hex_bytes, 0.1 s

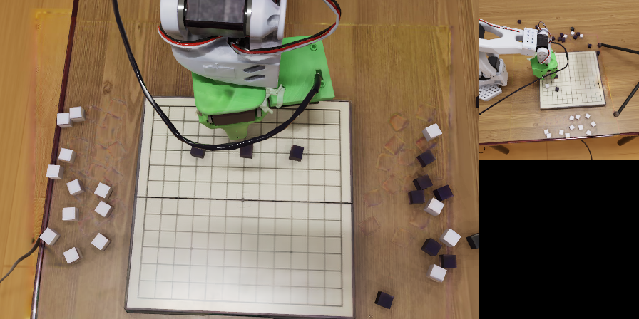R -19 372 128, 0 100 2, -12 -2 99, 19. Camera 417, -4 97 24, 100 4 0

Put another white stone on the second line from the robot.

7467D17F482E80479ED34
